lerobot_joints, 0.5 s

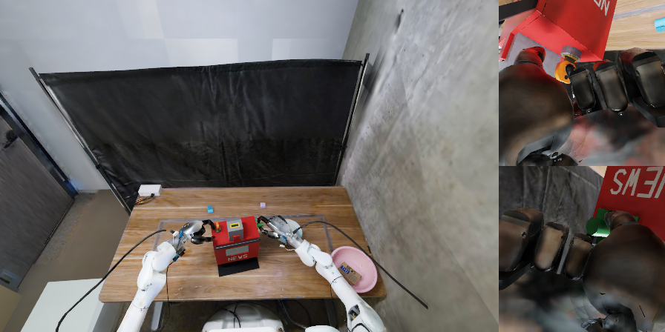R joints -45 -55 -25 -97 -34 27 -25, 571 -103 247, 36 80 -48, -70 -11 -71, 17, tips 6 -144 241, 6 -170 240, 13 -140 144, 30 -147 140, 45 -146 122. L joints 62 41 -7 -139 13 25 -44, 498 124 314, 10 -70 -71, 99 14 0, 34, tips -41 137 239, -41 180 239, -17 145 148, 0 151 137, 18 158 128. Camera -85 -9 1340, 71 -4 -71, -5 -100 1
{"right_j1.pos": -45.1, "right_j2.pos": -54.9, "right_j3.pos": -25.3, "right_j4.pos": -97.2, "right_j5.pos": -34.1, "right_j6.pos": 27.0, "right_j7.pos": -25.1, "right_grip.pos": 18, "right_thumb_x.pos": 6.2, "right_thumb_y.pos": -143.8, "right_thumb_z.pos": 240.6, "right_index_x.pos": 5.6, "right_index_y.pos": -169.9, "right_index_z.pos": 240.4, "right_middle_x.pos": 12.8, "right_middle_y.pos": -139.7, "right_middle_z.pos": 144.1, "right_ring_x.pos": 29.6, "right_ring_y.pos": -147.0, "right_ring_z.pos": 139.6, "right_little_x.pos": 45.1, "right_little_y.pos": -146.1, "right_little_z.pos": 122.3, "left_j1.pos": 61.6, "left_j2.pos": 40.9, "left_j3.pos": -7.0, "left_j4.pos": -139.0, "left_j5.pos": 12.9, "left_j6.pos": 24.6, "left_j7.pos": -44.0, "left_grip.pos": 36, "left_thumb_x.pos": -41.3, "left_thumb_y.pos": 136.7, "left_thumb_z.pos": 238.9, "left_index_x.pos": -41.2, "left_index_y.pos": 180.3, "left_index_z.pos": 239.0, "left_middle_x.pos": -16.7, "left_middle_y.pos": 144.8, "left_middle_z.pos": 148.4, "left_ring_x.pos": -0.2, "left_ring_y.pos": 151.2, "left_ring_z.pos": 137.4, "left_little_x.pos": 18.2, "left_little_y.pos": 158.0, "left_little_z.pos": 127.9}

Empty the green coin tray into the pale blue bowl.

{"right_j1.pos": -44.6, "right_j2.pos": -56.2, "right_j3.pos": -24.7, "right_j4.pos": -94.3, "right_j5.pos": -33.3, "right_j6.pos": 30.1, "right_j7.pos": -26.3, "right_grip.pos": 0, "right_thumb_x.pos": 6.2, "right_thumb_y.pos": -143.8, "right_thumb_z.pos": 240.6, "right_index_x.pos": 5.6, "right_index_y.pos": -169.9, "right_index_z.pos": 240.4, "right_middle_x.pos": 12.8, "right_middle_y.pos": -139.7, "right_middle_z.pos": 144.1, "right_ring_x.pos": 29.5, "right_ring_y.pos": -147.0, "right_ring_z.pos": 139.6, "right_little_x.pos": 45.1, "right_little_y.pos": -146.1, "right_little_z.pos": 122.3, "left_j1.pos": 60.4, "left_j2.pos": 41.3, "left_j3.pos": -7.6, "left_j4.pos": -136.2, "left_j5.pos": 12.5, "left_j6.pos": 23.0, "left_j7.pos": -44.1, "left_grip.pos": 34, "left_thumb_x.pos": -41.3, "left_thumb_y.pos": 136.6, "left_thumb_z.pos": 238.9, "left_index_x.pos": -41.3, "left_index_y.pos": 180.3, "left_index_z.pos": 239.1, "left_middle_x.pos": -16.6, "left_middle_y.pos": 144.8, "left_middle_z.pos": 148.4, "left_ring_x.pos": -0.1, "left_ring_y.pos": 151.2, "left_ring_z.pos": 137.5, "left_little_x.pos": 18.1, "left_little_y.pos": 158.1, "left_little_z.pos": 127.8}
